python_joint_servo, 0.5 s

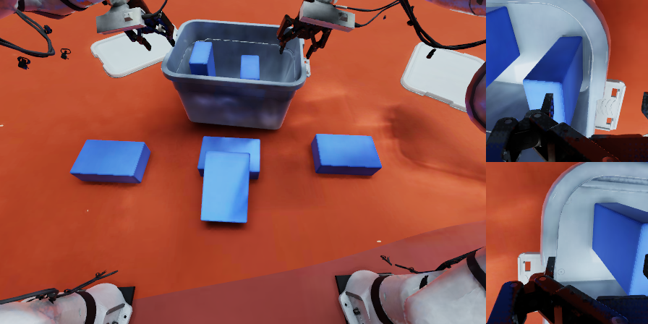R joints 10 24 1 -82 9 112 9, 688 -208 315, 6 17 -98, 4 98 17, 88. L joints -12 28 4 -81 -19 123 5, 751 229 310, 22 -26 -94, 15 96 -23, 87. Camera 59 -7 710, 50 -4 -86, -4 -100 2
right.servo_j([0.178, 0.421, 0.023, -1.430, 0.151, 1.947, 0.162])
right.gripper.move(0.088)
left.servo_j([-0.202, 0.485, 0.073, -1.407, -0.328, 2.141, 0.090])
left.gripper.move(0.087)

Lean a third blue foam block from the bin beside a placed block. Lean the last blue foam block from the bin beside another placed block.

right.servo_j([0.307, 0.597, 0.017, -1.188, 0.013, 1.912, 0.337])
left.servo_j([-0.342, 0.634, 0.116, -1.187, -0.162, 2.179, -0.100])
left.gripper.move(0.088)
